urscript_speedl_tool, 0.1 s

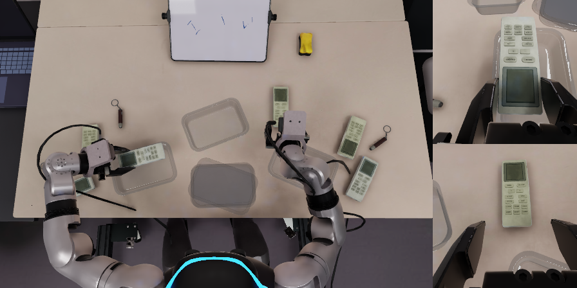R 163 781 213, 3 68 73, 100 0 -4, 69. L -243 771 122, 72 67 19, 27 -2 -96, 43. Camera 846, -2 98 21, 100 2 0

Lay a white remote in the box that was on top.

speedl(in_tool([0.000, 0.000, 0.000, 0.00, 0.00, 0.00]), a=5) # right
rq_move(47) # right
speedl(in_tool([-0.006, 0.002, 0.025, 0.01, -0.48, -0.01]), a=5) # left
rq_move(255) # left
